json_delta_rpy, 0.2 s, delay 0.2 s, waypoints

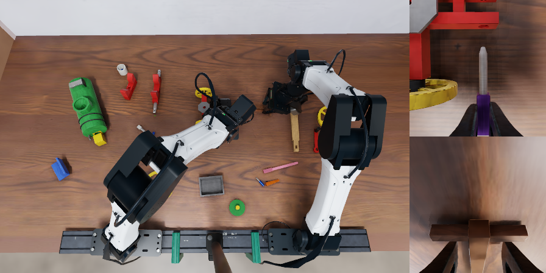R 443 -192 16, 3 38 -92, -99 12 1, 31. L 351 -21 41, 39 1 -92, 1 -100 0, 9. Camera 56 27 794, 34 0 -94, 0 -100 0

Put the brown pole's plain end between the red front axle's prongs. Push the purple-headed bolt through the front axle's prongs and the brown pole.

{"right": {"position": {"x": 0.8, "y": 2.0, "z": 11.7}, "rotation": {"roll": -0.1, "pitch": -0.6, "yaw": 0.4}, "grip": 0.00}, "left": {"position": {"x": -0.3, "y": 0.0, "z": 0.9}, "rotation": {"roll": 0.3, "pitch": 0.0, "yaw": 0.3}, "grip": 0.00}}
